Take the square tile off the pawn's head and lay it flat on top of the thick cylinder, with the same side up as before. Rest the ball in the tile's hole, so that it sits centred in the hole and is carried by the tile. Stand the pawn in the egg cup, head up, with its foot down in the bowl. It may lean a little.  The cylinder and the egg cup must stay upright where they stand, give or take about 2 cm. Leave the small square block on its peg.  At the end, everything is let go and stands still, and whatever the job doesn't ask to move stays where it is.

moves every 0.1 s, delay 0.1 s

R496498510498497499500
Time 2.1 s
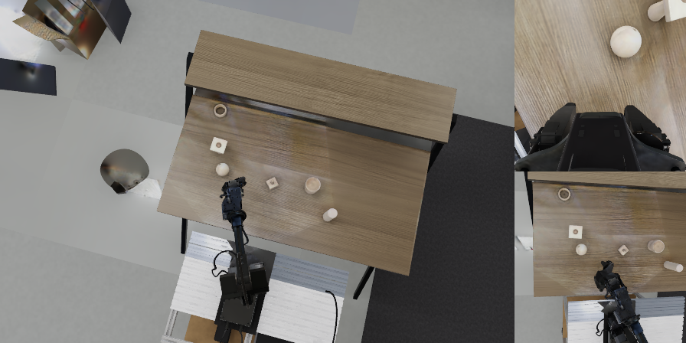C577 R478825307495598521446515417049

R489492522497494499500
R483488541494490498500
R479485554492488497500
R476485563492487497500
R475485563492486497500
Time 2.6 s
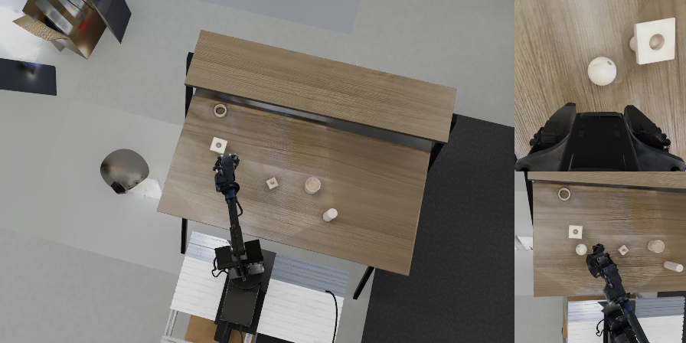C577 R473820324497599511459508409049

R478494551493489497500
R482503540495492498500
R488513520497496500500
R492519506500499502500
R494510499
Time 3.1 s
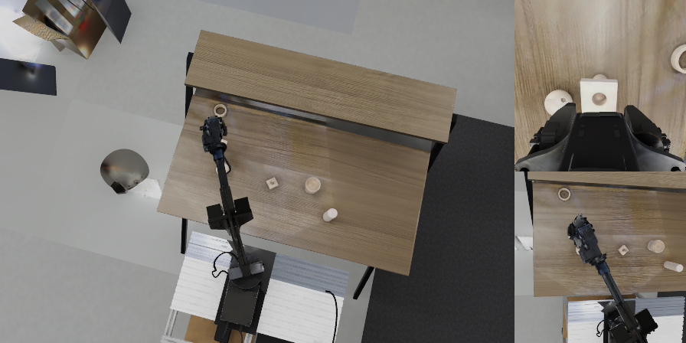C577 R466822344501600501473501404049

R495501498
R495497499
R495497500
R495498499
R496498499
R496497500
R498497500
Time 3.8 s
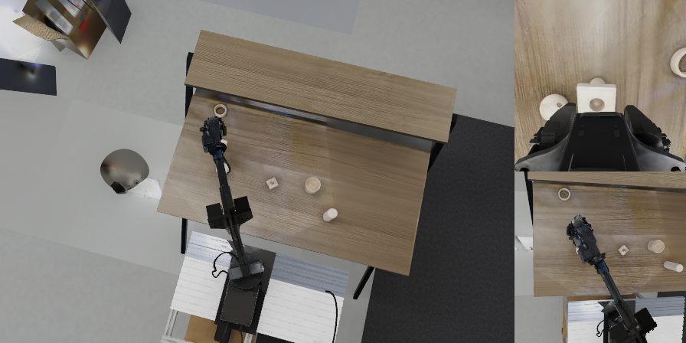C577 R466823345501600501474501403049

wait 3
R499502499499501500500
R498505497498502500500
R498507497
R499507497
R500508499
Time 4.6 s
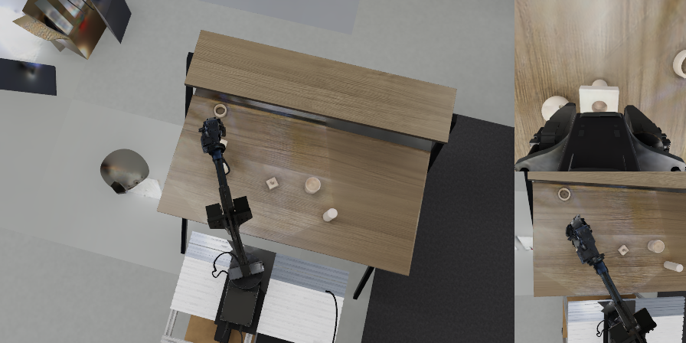C577 R465824344501600501474501404049

R499508499
R499510499
R499512499499499500500
R500511499
R500509499
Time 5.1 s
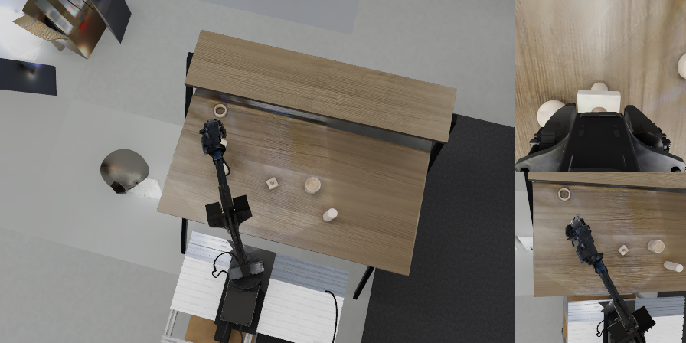C577 R465828344501600501474501404049

R500505499499500500487
R500504499499500500487
R500503499500500501493
R500503499500499500493
R499502499499499500493
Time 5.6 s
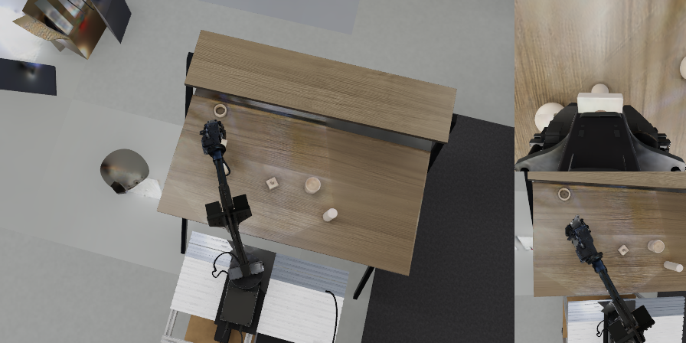C577 R465829344501600501474501404043

R499503498
R500503499
R500502499
R500502499
R500502499
hold
R500495502
R501489504500500499490
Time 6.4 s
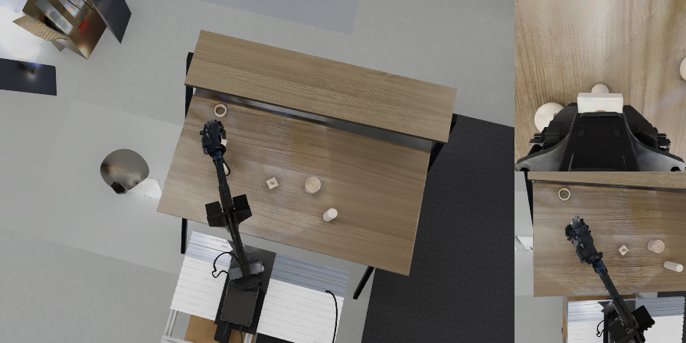C577 R465829344501600501474501403043

R511480499
R521472492501502499504
R539475481502502499500
R552476472505501500490
R558483467503503501490
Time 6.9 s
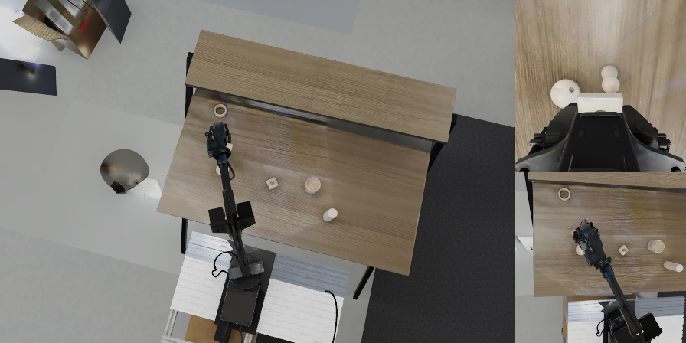C577 R473824337501600497477497403043

R556484468503503501504
R556485469503503500500
R557485469504503500490
R556485467503503500490
R556486465502504500504
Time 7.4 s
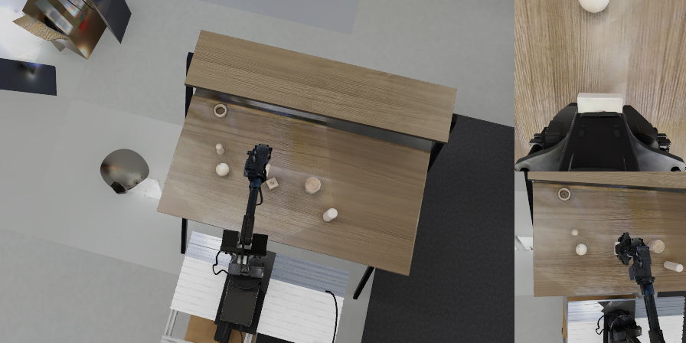C577 R501819321500600497478497403043

R556486465502504499500
R557487465502504499490
R558486466502503499490
R559487467502504499504
R558488467502504499500
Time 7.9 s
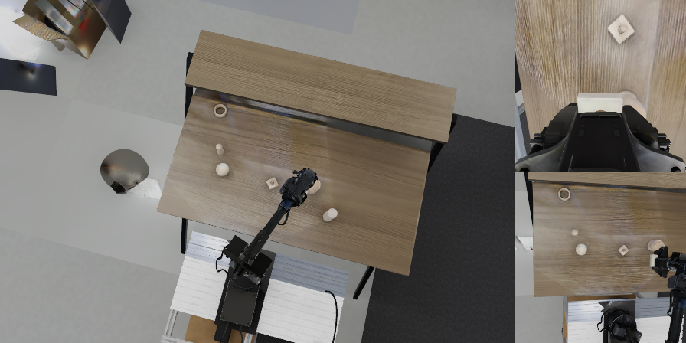C577 R529815303498600497477497403043

R558488468502503498500
R544498475501503498490
R533506482502504497490
R515512492501501498504
R502515499500500500500
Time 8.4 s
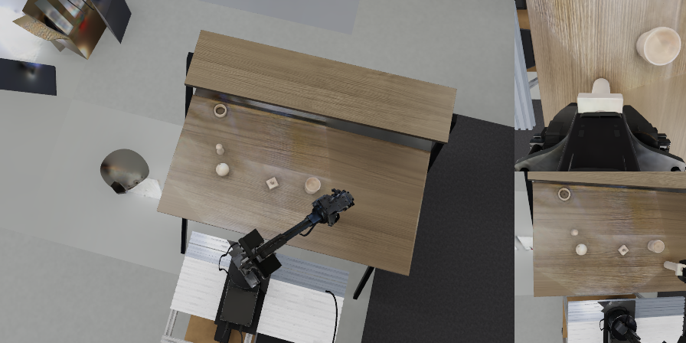C577 R549816291498600498475497403043

R500508500500500499490
hold
R502496500501500498504
R502497500
R502497500501500499490
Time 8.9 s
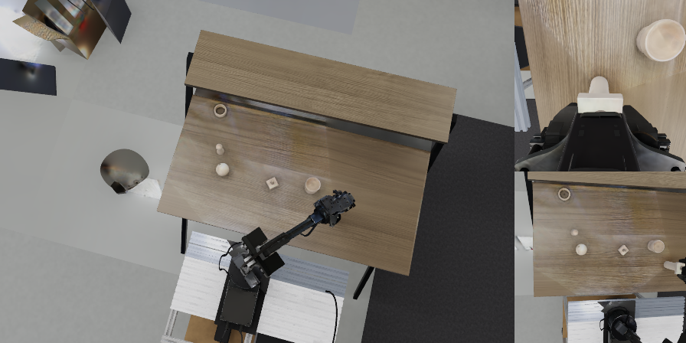C577 R550819291499600498475498403043

R502496500
R501497500501500499504
hold
R501499501500500500490
hold
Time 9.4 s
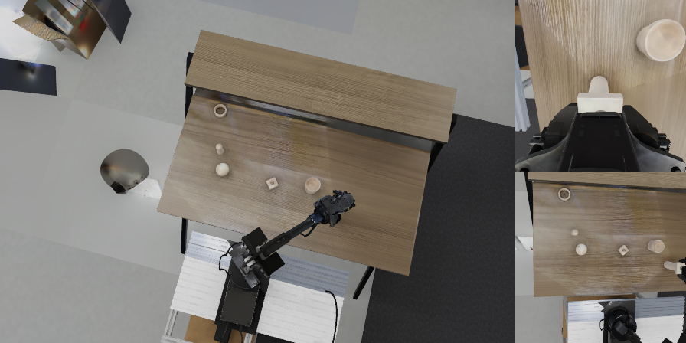C577 R550819291499600498475498403043

R500499500500500500504
hold
R500500500500500500490
R501502496501501499490
R501503493501503498504
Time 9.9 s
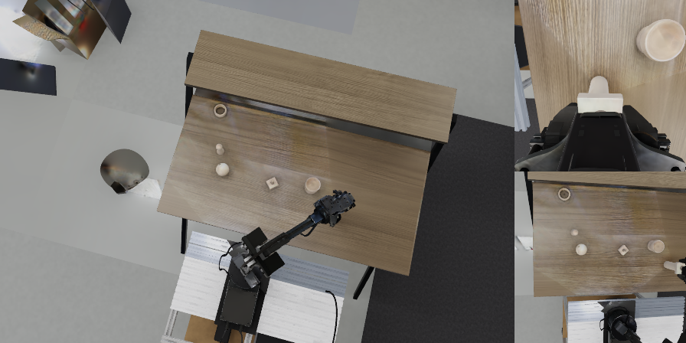C577 R550819291499600499475498403043

R500506495500502500500
R500507497499501501490
R501505499500500500514
R500503499500501500507
R500501499500501500505
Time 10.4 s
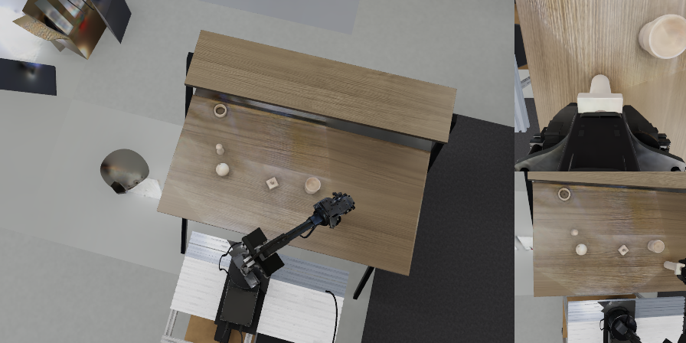C577 R550820290501600499474499403046

hold
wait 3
R502493500500500499500
R504485501500501498500
R500477504
R493473506499500499500
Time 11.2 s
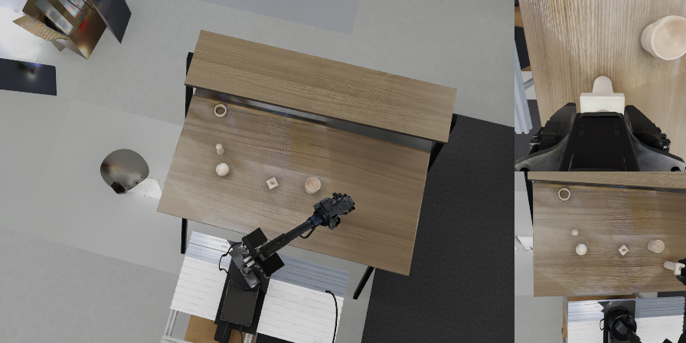C577 R550819289499600498473498404048

R468482516500500499500
R445495523501502498500
R433501529500500499500
R434505529500500500500
R438505529500499499500
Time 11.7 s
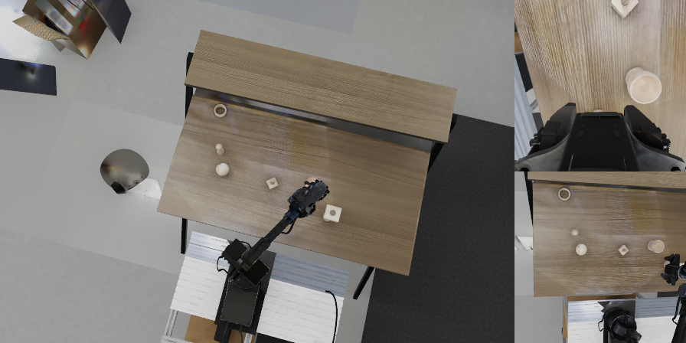C577 R529814299499600500465499406048

R437505528500499499500
R436505530500500499500
R437505531500500499500
R437506530500499499500
R436508529500499499500
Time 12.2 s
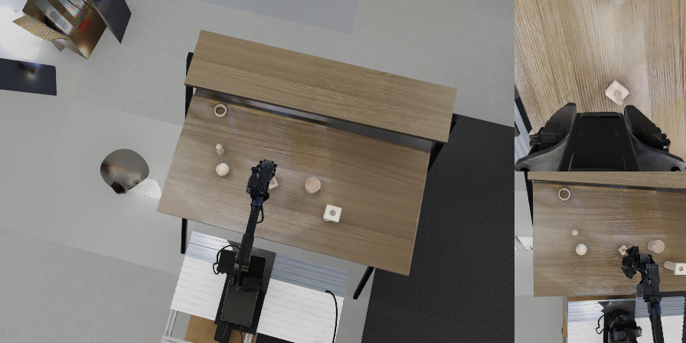C577 R497817313499600499458499409048

R436508530501499498500
R437511529500499498500
R453520521500500500500
R467527514
R485526504
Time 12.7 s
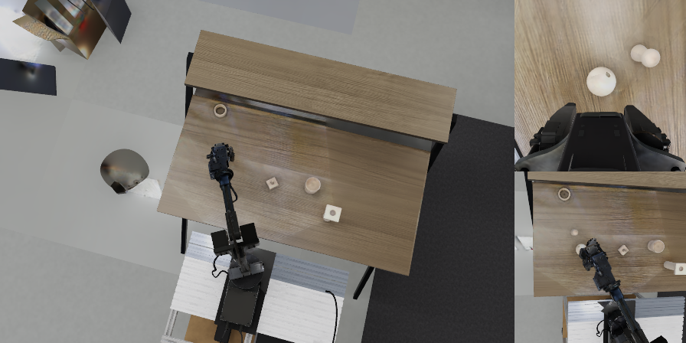C577 R470824325500600500457500410048

R495524499498498499500
R500513498
R500506498
R499501499
hold
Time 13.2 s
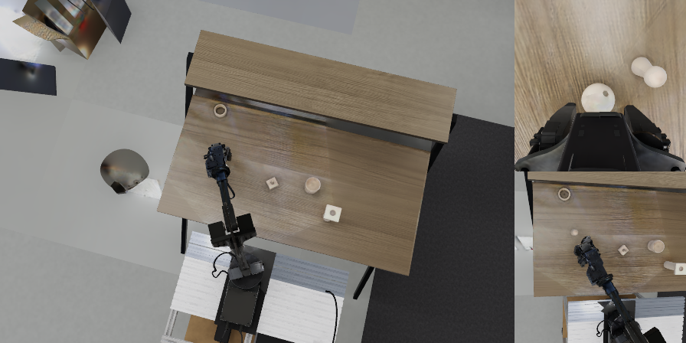C577 R468830327500600501457501410048

hold
R498505499500500500500
R498510498
R499516498
R499518499499499499500
R499517498
R500515498
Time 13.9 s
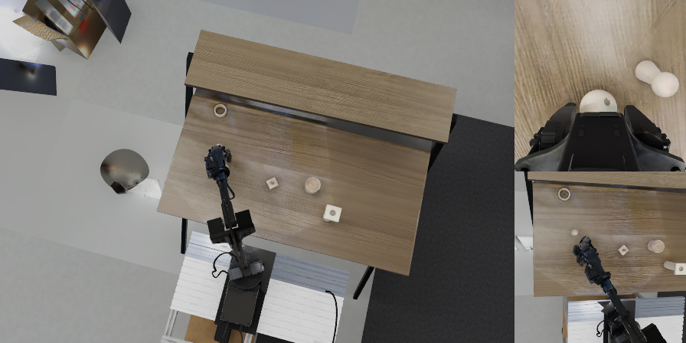C577 R468836327500600501457501410048

R500510499
R500506499
R499504499499499500485
R499503499499499500485
R499501500500500500492
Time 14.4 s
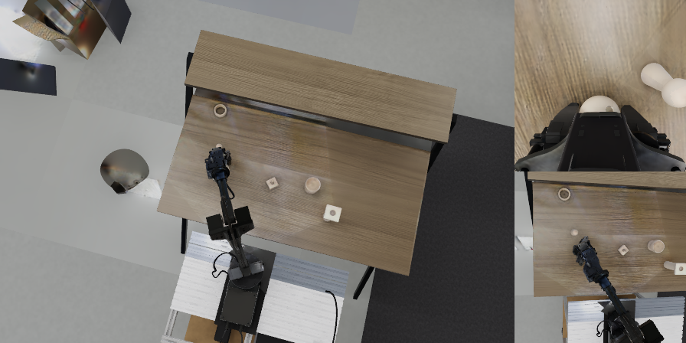C577 R468840327501600500457501410042

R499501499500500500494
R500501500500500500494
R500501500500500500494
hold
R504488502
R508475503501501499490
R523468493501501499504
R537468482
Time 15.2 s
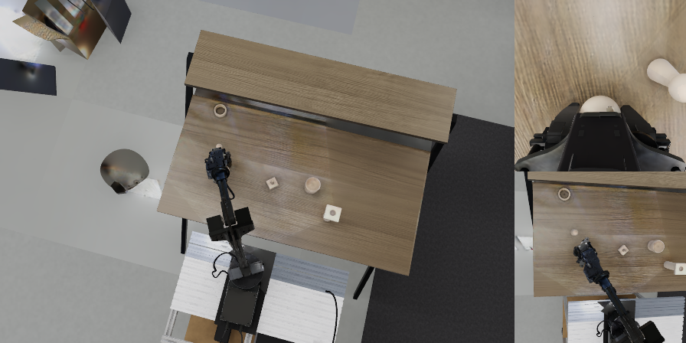C577 R469837325501600498458498409041

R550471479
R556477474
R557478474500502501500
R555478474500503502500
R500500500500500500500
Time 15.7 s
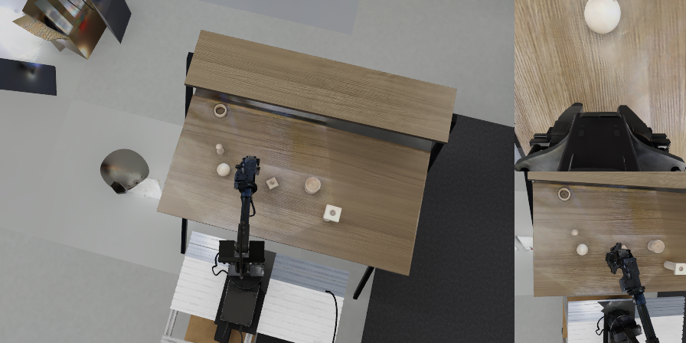C577 R494824315500600499460499408035

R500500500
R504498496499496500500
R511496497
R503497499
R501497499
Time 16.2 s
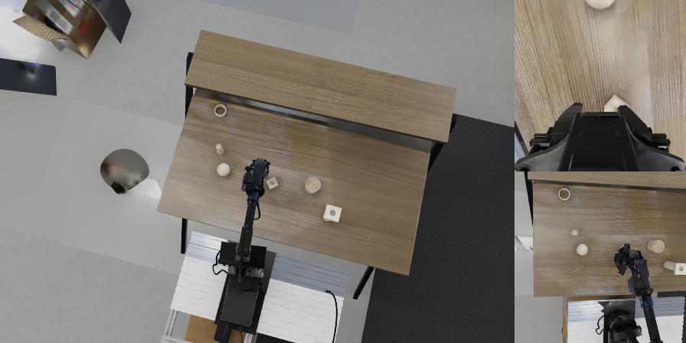C577 R497824314500600499459499409035

R501497499
R494496504500500499514
R486495509500501499514
R470497515501500499508
R457499522
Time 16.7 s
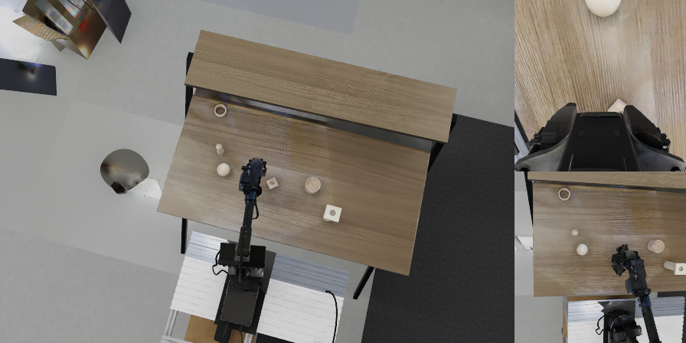C577 R493823315500600498457498410048

R449502524
R447504524
R460510519501499499500
R474516514
R488519506500499500500
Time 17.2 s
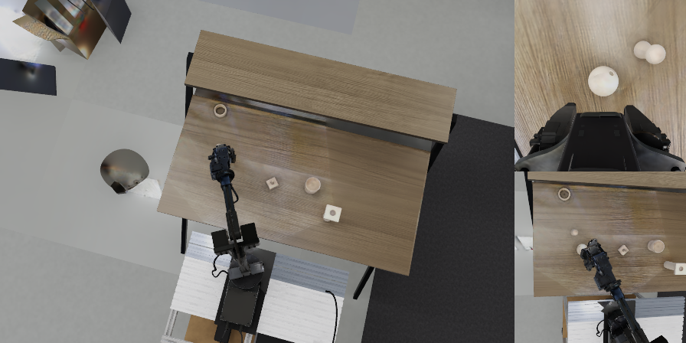C577 R471825324500600499458499409048

R497520500499499501500
R499513497
R500505499
hold
hold
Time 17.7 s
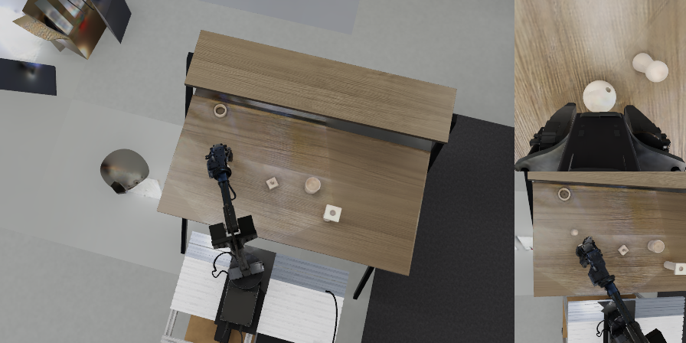C577 R469830326500600500459500409048

hold
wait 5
R499506501501500499500
R499511501501501498500
R498516498
R497518498499500500500
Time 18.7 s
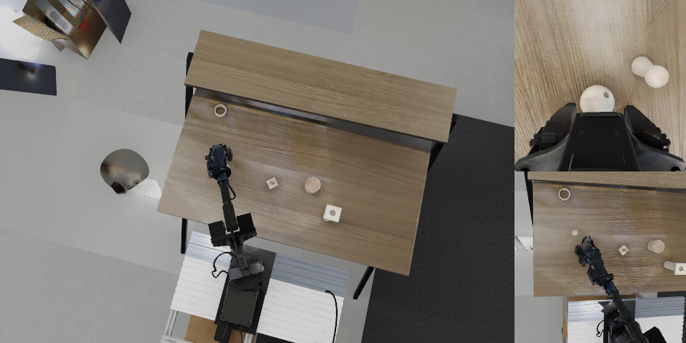C577 R469832327500600502458501409048

R498518497
R499516497
R499511498
R499508498
R500504498499500500484
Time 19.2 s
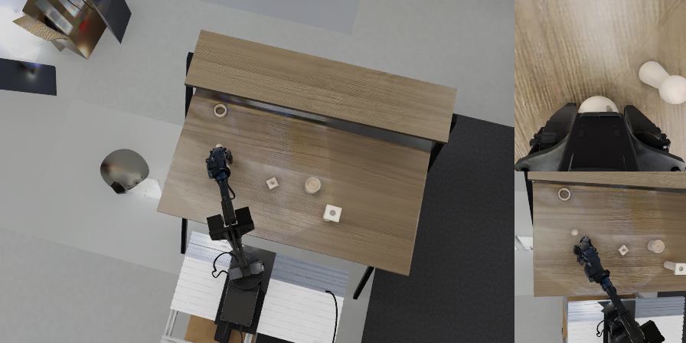C577 R469839327501600501458501409048

R499502498499500500484
R499501498499500500490
R500501498499500500492
R500501498499500500492
R500501498499500500492
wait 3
R504487501501500500490
R508474504502500499490
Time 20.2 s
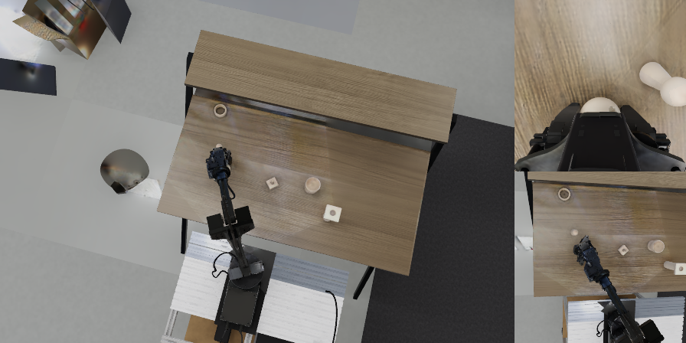C577 R469840327501600500459501409041

R523470493
R536466484501501500490
R550470477
R556475477
R557477476502503501490
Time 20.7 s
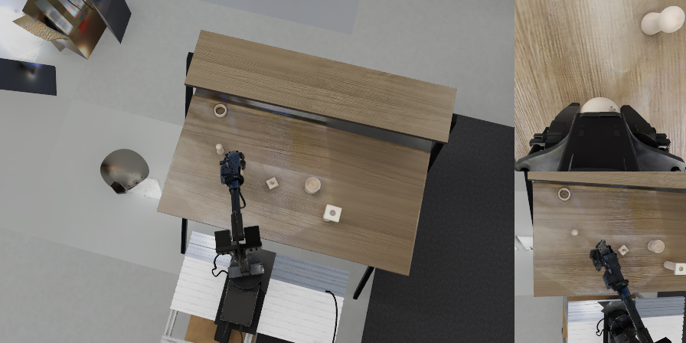C577 R482828320501600498461499408041

R555478475502504502490
R556476476503504501490
R558474478503503500490
R558475478503504499490
R557477476502504499490
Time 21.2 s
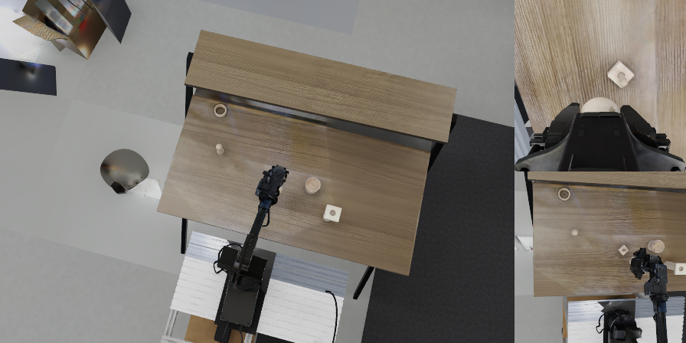C577 R511819306500600497462497408041

R558478476502504500490
R558480476502504500490
R557481475501504500490
R557482475501504500490
R545492482502503499490
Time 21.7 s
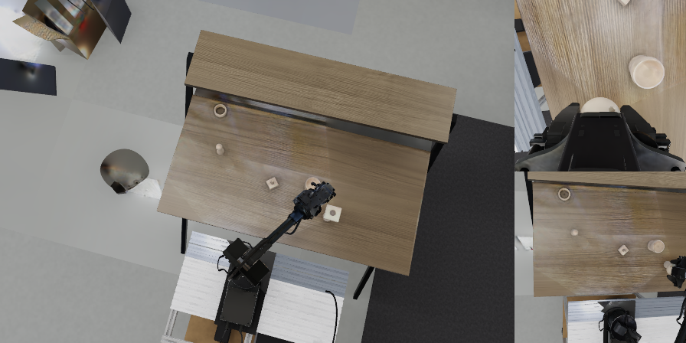C577 R539810294499600497461497408041

R534502488502503498490
R514512496
R502517501501500500490
R498510501
R499503501
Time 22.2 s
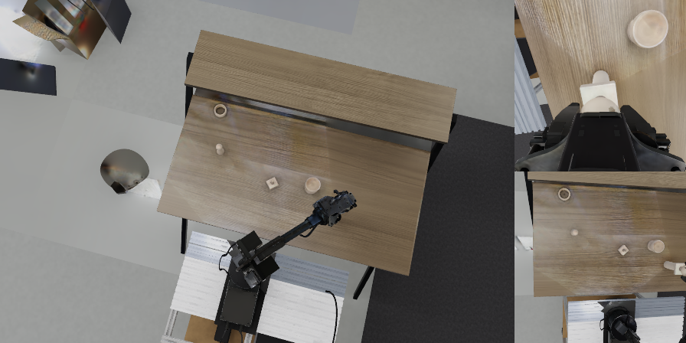C577 R549812290500600498460499409041

R501498502
R501498502
R501498501
R502498501
R501498501
hold
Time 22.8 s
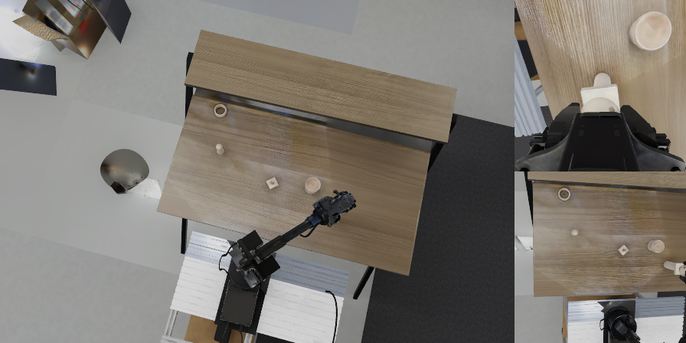C577 R549813290499600498460498409041

R502503499501501499490
R504507496
R502508496
R500507497
R500504498500501501514
R500503498500501501509
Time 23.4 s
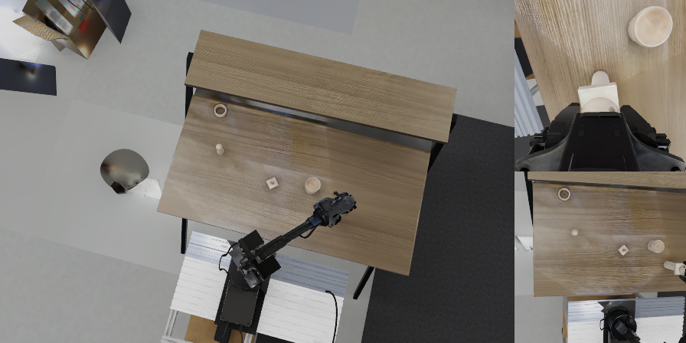C577 R550815290501600500459500409041

R500502498500501500507
R500502499
R499501498
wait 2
R502495499499501500500
R504488500
R505476501499501499500
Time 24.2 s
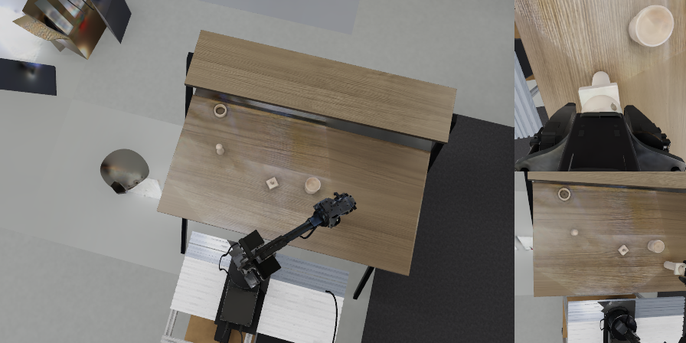C577 R550815289500600499459500409048

R504467501500501498500
R482469511500500498486
R460476520499499499486
R447488532501497498492
R444503537501497497500
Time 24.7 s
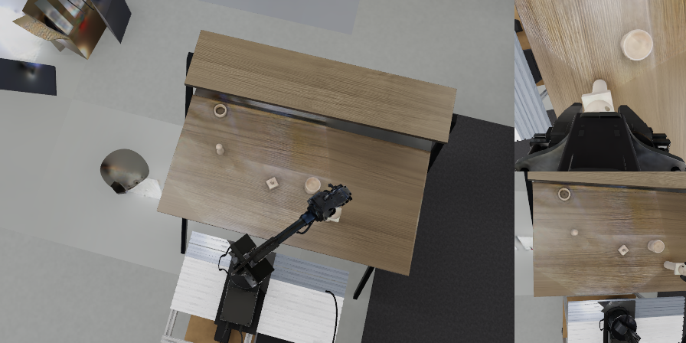C577 R542804295499600500455500411035

R441512537499497499500
R441513538499496499500
R442511538500497499500
R442509540501497498500
R441510539500496498500
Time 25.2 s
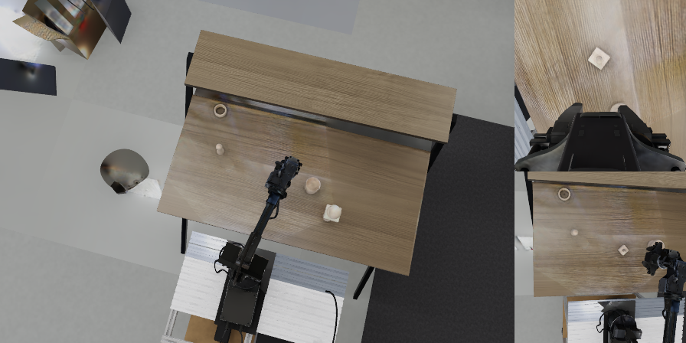C577 R512809314499600501455501411035

R441512538499496499500
R440512539500497499500
R441512538
R441513536500497499500
R442513535499497498500
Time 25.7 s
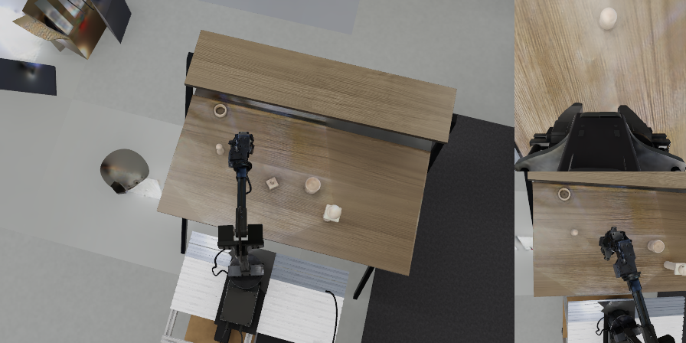C577 R483815332499600499455499410035

R451517529500498499500
R463520522501499500500
R481522510500498500500
R494523502
R499514498
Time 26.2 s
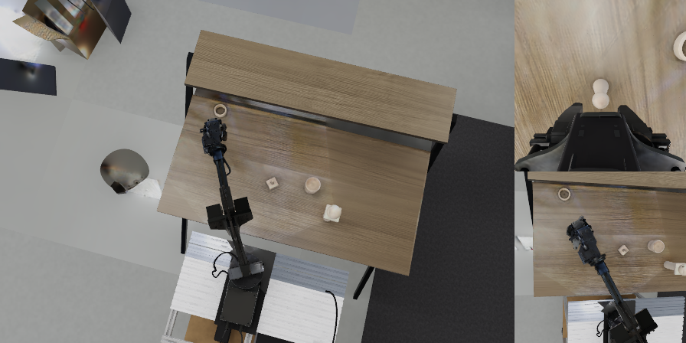C577 R466824343500600500457500410035

R500504499
hold
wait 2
R499506499499499499500
R498511499499500499500
R499515499
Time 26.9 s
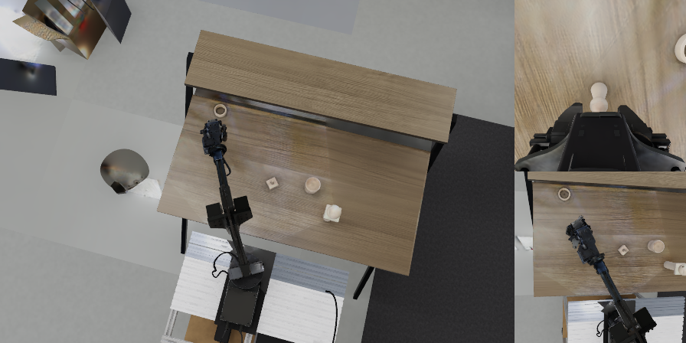C577 R465827344500600501457500410035

R499516498499499500500
R499512499
R500508500
R500504500500499500478
R500502500500499500478
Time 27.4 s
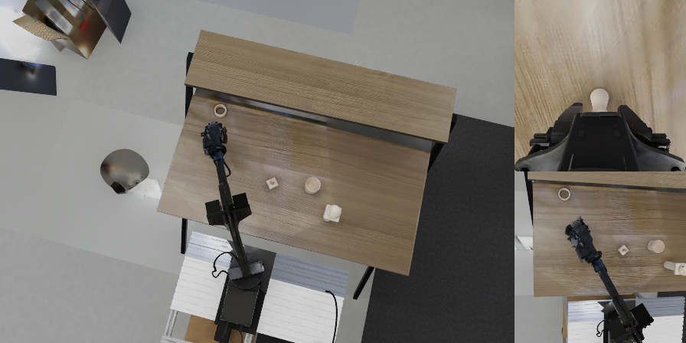C577 R465833343500600500458500409030

R500501500500500500488
R500501499500500500494
R500502499500500499494
R500501500500500499494
R504486501501500500490
R508473503502501499490
R523466494501501499490
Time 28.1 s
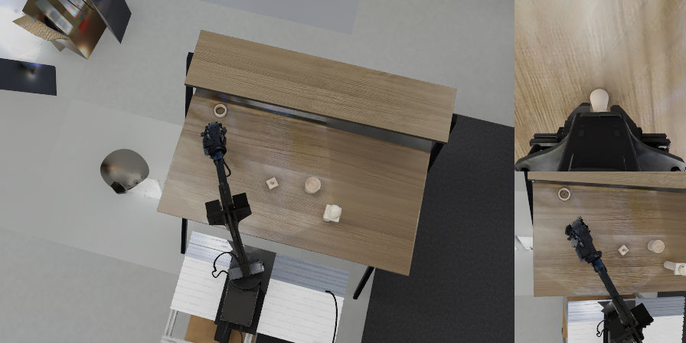C577 R465833343500600499458499409020

R535464485500501500490
R549470481502502500490
R556481479502502501490
R559486477
R561487476502503500490
